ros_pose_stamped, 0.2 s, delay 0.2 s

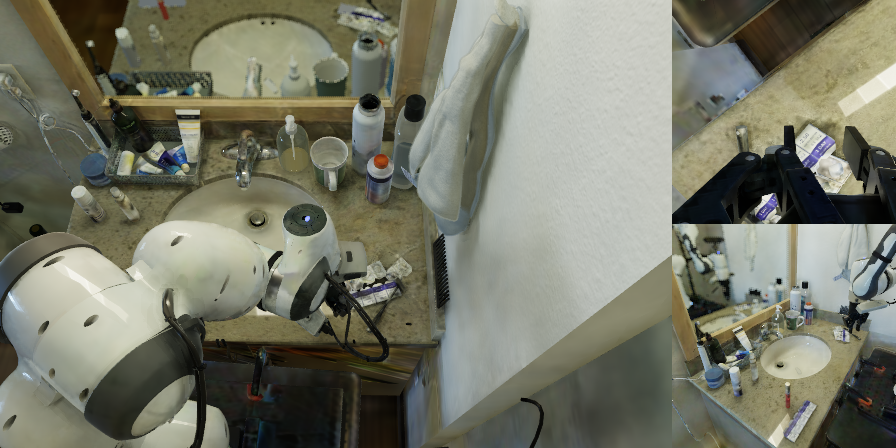R 304 -245 98, -7 -10 -99, 58 80 -13, 39. Camera -65 -288 1186, 46 4 -89, 7 -100 -1
pose: {position: {x: 0.3040, y: -0.2446, z: 0.0984}, orientation: {x: -0.307, y: -0.950, z: 0.060, w: 0.018}}
gripper: {position: 0.0394}

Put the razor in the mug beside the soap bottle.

pose: {position: {x: 0.3085, y: -0.3080, z: 0.0864}, orientation: {x: -0.276, y: -0.957, z: 0.083, w: 0.025}}
gripper: {position: 0.0347}
